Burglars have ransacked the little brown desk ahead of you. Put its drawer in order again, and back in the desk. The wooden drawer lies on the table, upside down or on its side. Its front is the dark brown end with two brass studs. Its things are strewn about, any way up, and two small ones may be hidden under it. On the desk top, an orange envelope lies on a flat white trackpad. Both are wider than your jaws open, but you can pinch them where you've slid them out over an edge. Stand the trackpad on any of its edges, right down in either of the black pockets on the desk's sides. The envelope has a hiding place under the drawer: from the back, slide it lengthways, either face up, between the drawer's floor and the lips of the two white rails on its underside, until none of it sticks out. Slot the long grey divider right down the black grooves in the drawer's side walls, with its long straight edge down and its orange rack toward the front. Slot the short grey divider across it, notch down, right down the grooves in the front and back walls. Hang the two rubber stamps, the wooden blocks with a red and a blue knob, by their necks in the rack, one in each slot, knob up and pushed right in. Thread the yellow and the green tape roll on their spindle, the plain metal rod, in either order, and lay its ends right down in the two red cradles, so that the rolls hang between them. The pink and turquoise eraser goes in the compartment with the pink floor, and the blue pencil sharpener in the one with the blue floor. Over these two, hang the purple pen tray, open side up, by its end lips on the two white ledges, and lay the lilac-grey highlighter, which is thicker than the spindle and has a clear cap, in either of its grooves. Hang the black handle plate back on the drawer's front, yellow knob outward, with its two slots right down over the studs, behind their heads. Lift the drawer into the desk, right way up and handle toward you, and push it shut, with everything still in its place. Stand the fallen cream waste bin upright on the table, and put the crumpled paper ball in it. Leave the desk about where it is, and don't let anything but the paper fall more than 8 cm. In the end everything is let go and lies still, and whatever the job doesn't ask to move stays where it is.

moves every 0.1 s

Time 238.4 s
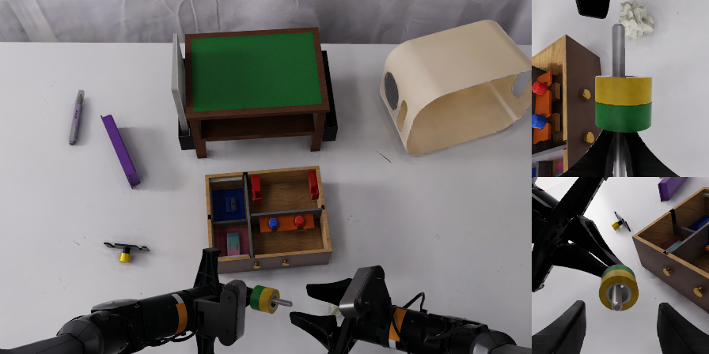C564 R515717302414537534547533582049 L495726309569563536495554416008

R527497498508511491500 L502487508505498502493
R526500503509512489500 L503475516510496503493
R522501504508511490500 L503469520512495504493
R524501505508512490500 L505473527510493507493
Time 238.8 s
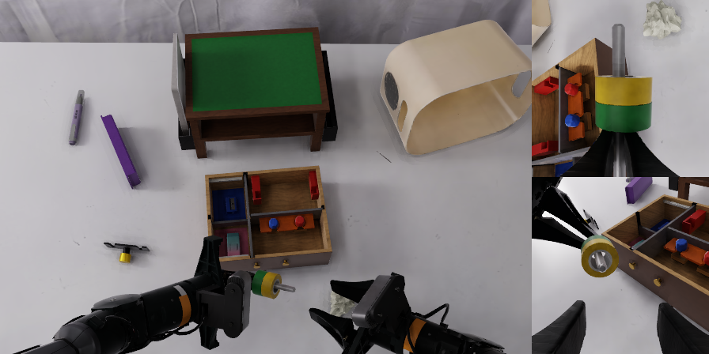C564 R523715304423541549560518578049 L495718314565561545495563422008

R526501505508513489500 L506478533508490511493
R523501504506511490500 L505484531505490511493
R527501505505513489500 L504490533501488512493
R531501506504515488500 L505497535497487514493
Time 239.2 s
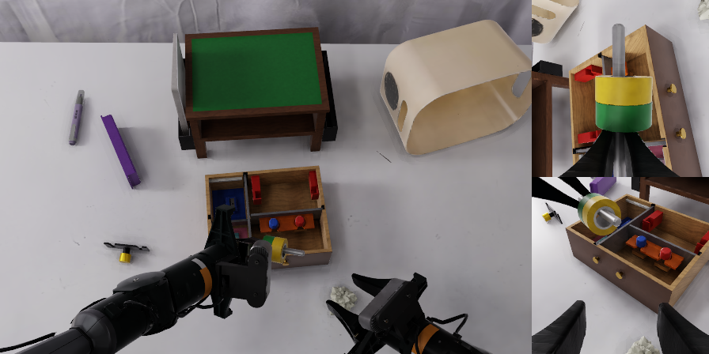C564 R531714307436545563571503570049 L498711326552564557496568427008

R527502504503512490500 L504501529495488512493
R531502505500514491500 L504504529491489512493
R535501507498516490500 L505507532488488512493
R529501505498514492500 L504508524490491510493
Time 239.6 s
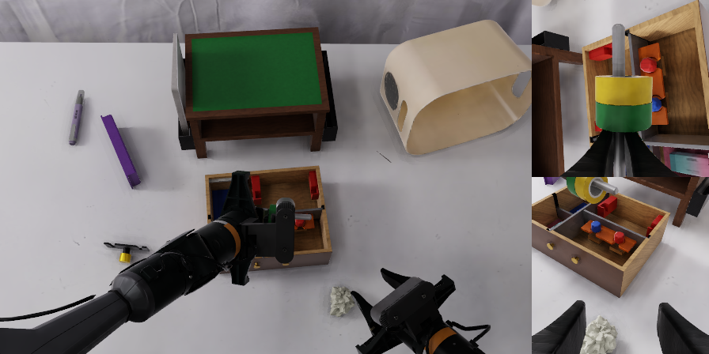C564 R541715309453551572581494558049 L500710337536573558499562422008

R530500507495515494500 L504511525488490510493
R532496510493517495500 L504514530486489510493
R525495508495514497500 L504513523488492508493
R525497507493513498500 L501518520487493506493
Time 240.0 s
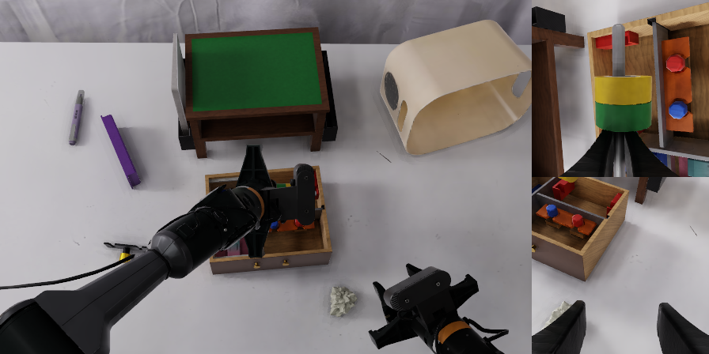C564 R549714311467558575589492545049 L502713346523583552502553415008

R523498506493513500500 L502520519486494505493
R522497506493512500500 L502521519486494505493
R518497505494510501500 L501518514488496504493
R516497504495508501500 L500517507491498503493
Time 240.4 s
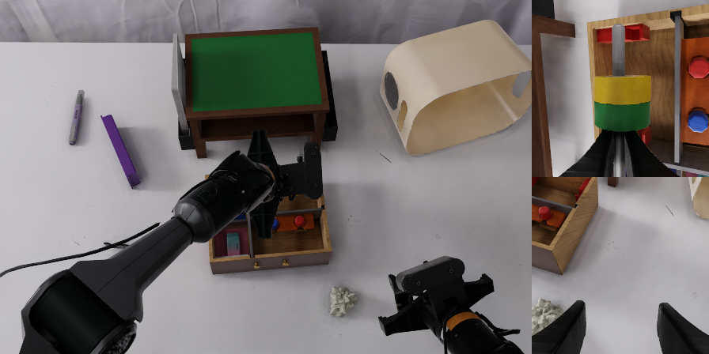C564 R555714313477564573594494534049 L503718353516589542505542409008

R514497503495507502500 L500517503494499502493
R512497503495506502500 L501516501495499502493
R511498503496506502500 L501515501496500502493
R509499503496505501500 L500513501496499501493
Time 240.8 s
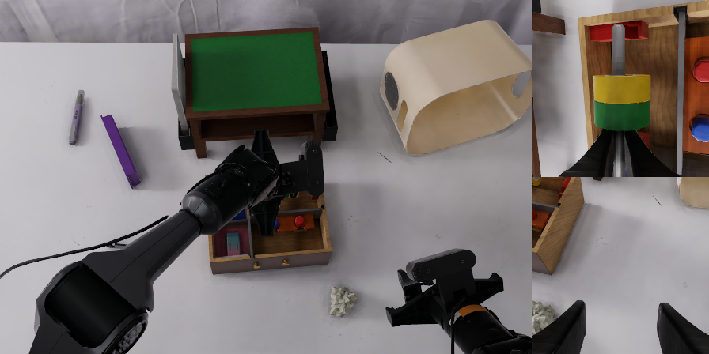C564 R558713314480567571596498529049 L503722354515591539505539408008

R509500502496505501500 L500513501496499501493
R509500502496505501500 L500512501496500501493
R509500502496505501500 L500511500496500501493
R507500501497504501500 L499509499497500501493
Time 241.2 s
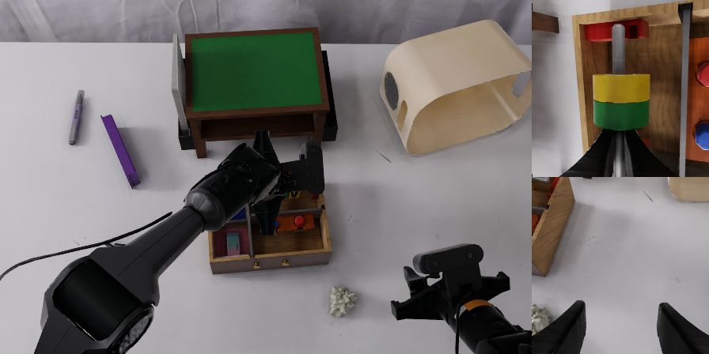C564 R561712315483570570597500524049 L503725355514592537506536407008

R504500501 L499506498
R503501501 L499505498
R503501501 L500504498
R503500501 L499504498
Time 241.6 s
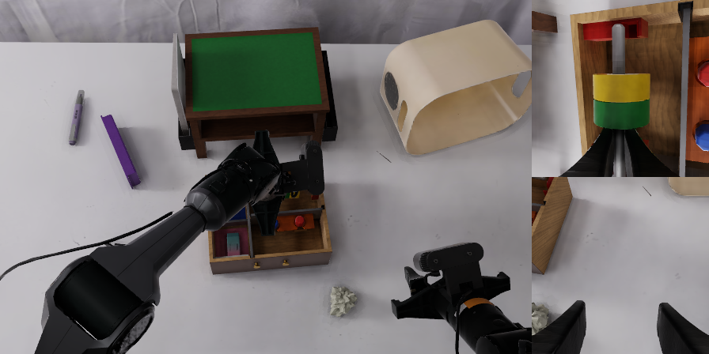C564 R561713315483571569597500524049 L503725355514592537506536407008

R503500501 L499504498
L500504498
L500503499
hold
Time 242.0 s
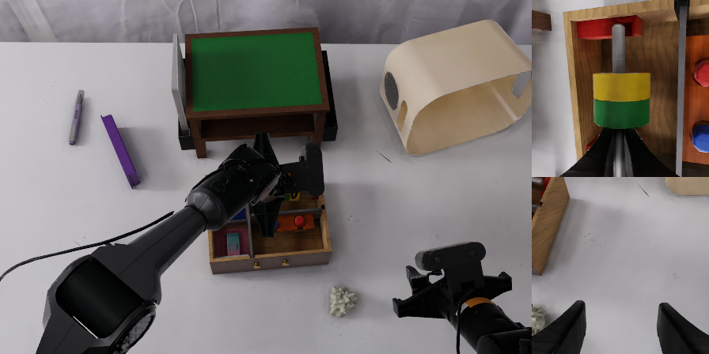C564 R561713315484571569597500523049 L503726354513593535506535406008

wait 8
L500502500
L501505500
L501507499
L502509499
L502509499
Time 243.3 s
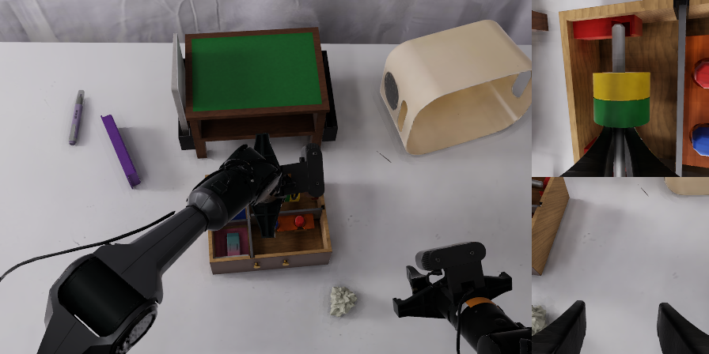C564 R562713315484571569597500523049 L503727354513593535506534406008

L502510499
L504509499
L506507499
L506505499
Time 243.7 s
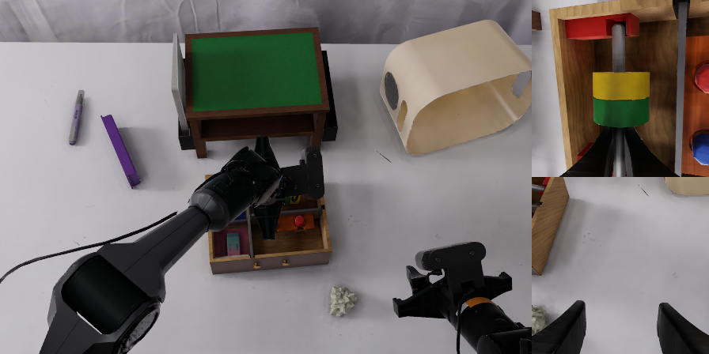C564 R562713315484571569597500523049 L504730354513593534506534406008

L506503500
L505502502502501497493
L504502502502501494493
L503504502503501492493
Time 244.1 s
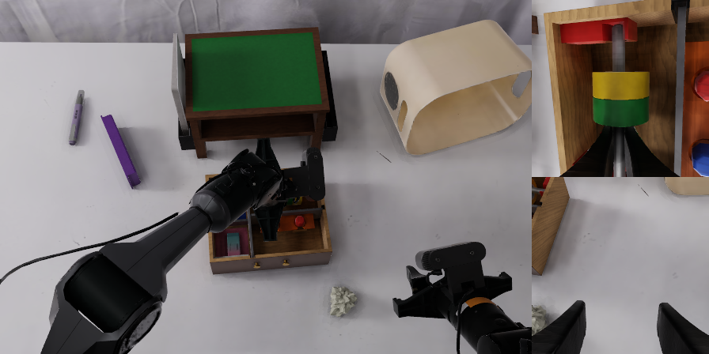C564 R562713315484571569597500523049 L504731354515593534507534406008

L502504500502501491493
L501504500502501493493
L500505500502500495493
L500504499502500497493
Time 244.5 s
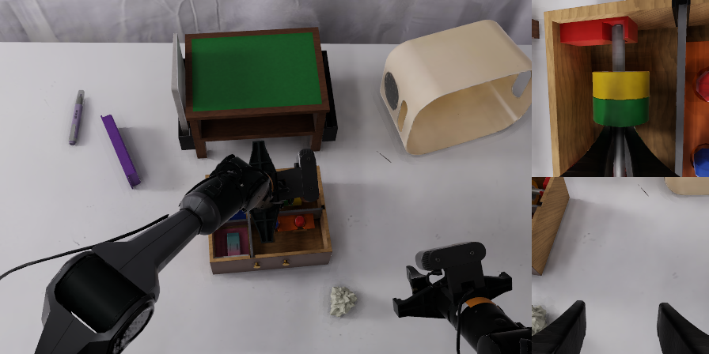C564 R562713315484571569597500523049 L504733355522591536509534407008

L500502499
hold
hold
hold
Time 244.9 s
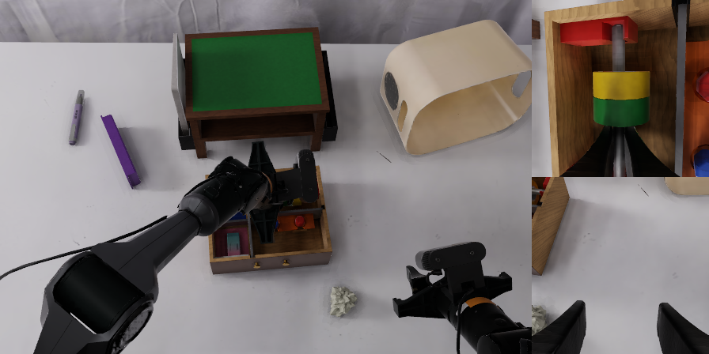C564 R562713315484571569597500523049 L504733355523590536509535407008

hold
hold
hold
hold
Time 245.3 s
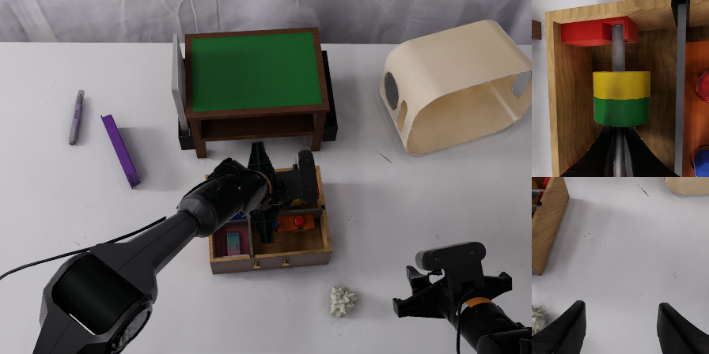C564 R562713315484571569597500523049 L504733355523590537509536407008

hold
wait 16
L500501500499500500514
L500501500499500500510
L500501500499500500506
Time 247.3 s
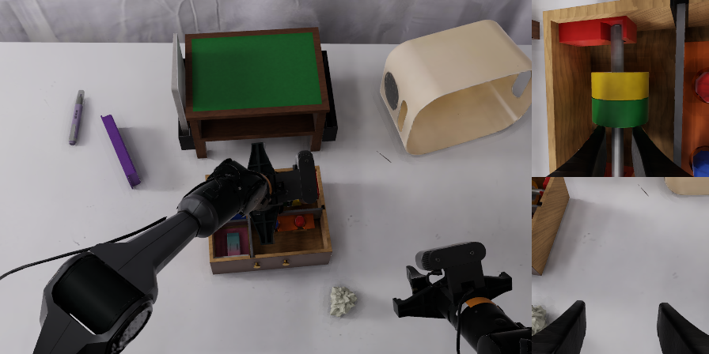C564 R562713315484571569597500523049 L504733354523590536509535407018

hold
L499488500
L499478500
L496468502501497500500
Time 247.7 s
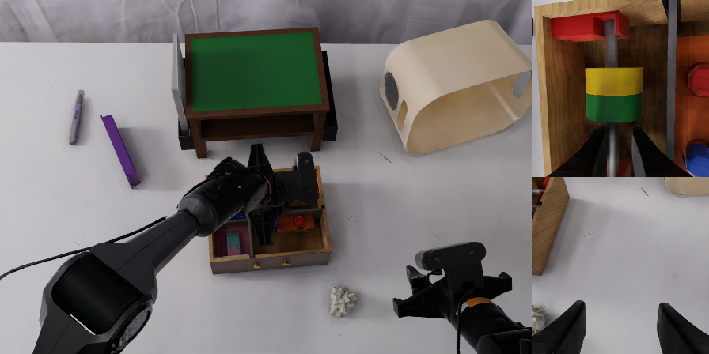C564 R562713315484571569597500523049 L504732353522591534509533406018

L494459504502494498500
L486464507502487496500
L478472509502481495500
L472480510502476495500
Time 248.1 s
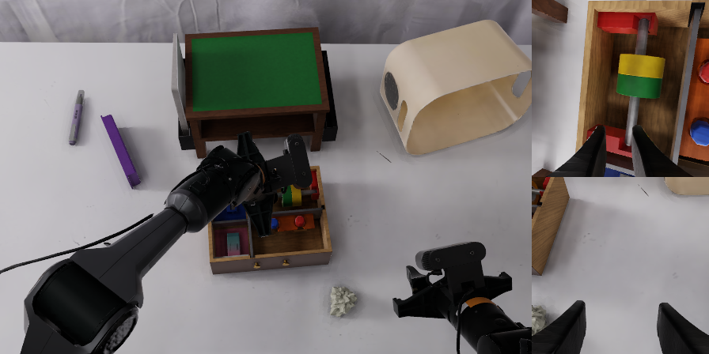C564 R562713315484571569597500523050 L500724354520591537524532408018

L469485508501475495500
L468486507501475495506
L469486508501475495506
L470486508501475495505
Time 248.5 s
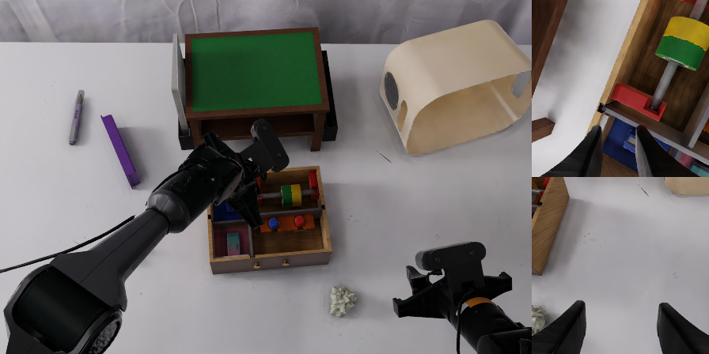C564 R562713315484571569597500523050 L490721356513590541550529419023

L470487508501475495500
L469488507501475495500
L469489507501475495500
L469490507501475495500
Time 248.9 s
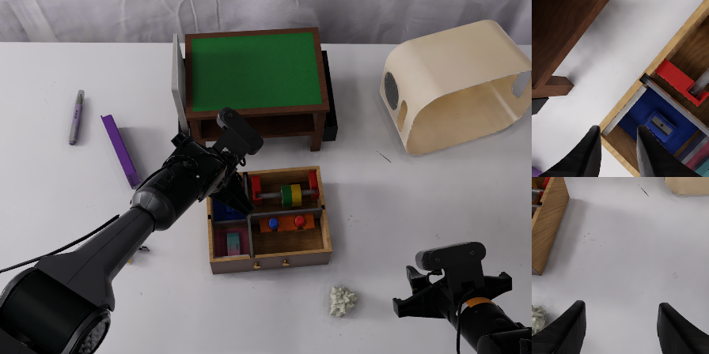C564 R562713315484571569597500523050 L481720357506590542573526436024

L469491506501475496500
L469493506501475496506
L468494506501475496506
L468496507502475495505
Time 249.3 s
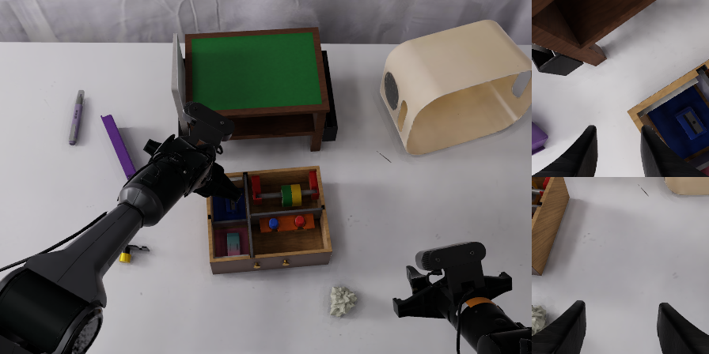C564 R562713315484571569597500523050 L472720359498591542589521459030

L468497507502475495500
L469498507502475495500
L470499507501475496500
L469501507501475496500
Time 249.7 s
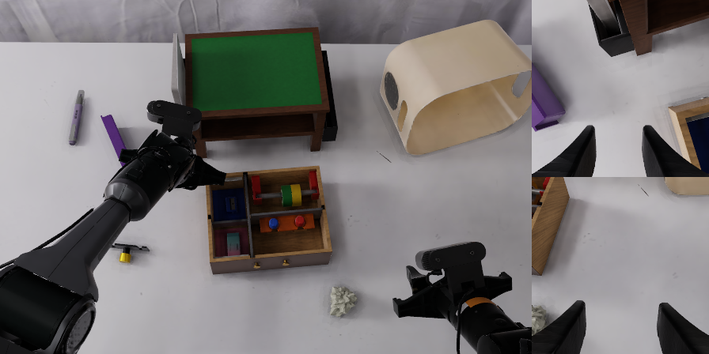C564 R562713315484571569597500523050 L462721360491591540598516486032

L468504507501475496500
L469506508501475496506
L469507508501475496506
L471507508501477496505
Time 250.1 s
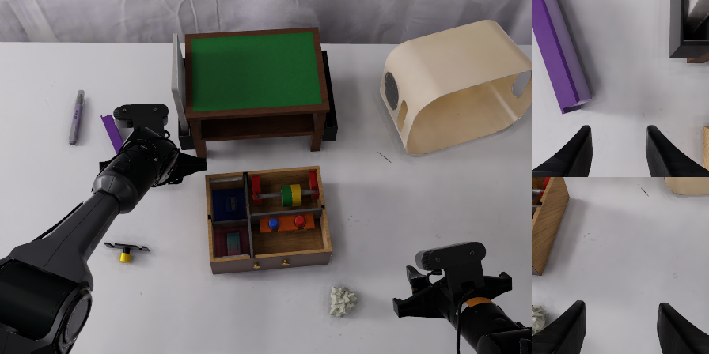C564 R562713315484571569597500523050 L454724361485592537599512511037

L474504508501480497500
L479502508501483498500
L486499507502489499500
L488499506502492499500
